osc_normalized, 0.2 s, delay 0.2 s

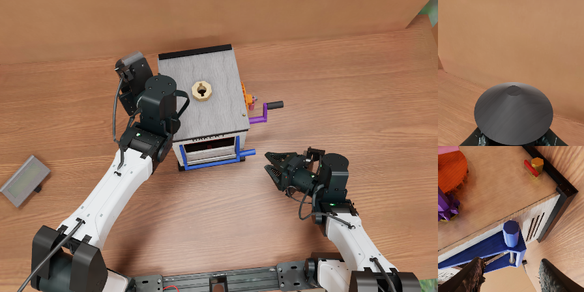R 288 -157 128, 62 68 -38, -50 -3 -86, 36. L 478 167 310, 86 47 -20, 47 -88 -5, 30. Camera 54 -9 947, 34 -2 -94, -9 -100 -1

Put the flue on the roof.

[0.000, 0.000, 0.000, 0.000, 0.000, 0.000, 0.23, -0.016, -0.103, 0.019, -0.004, -0.004, -0.068, 1.00]
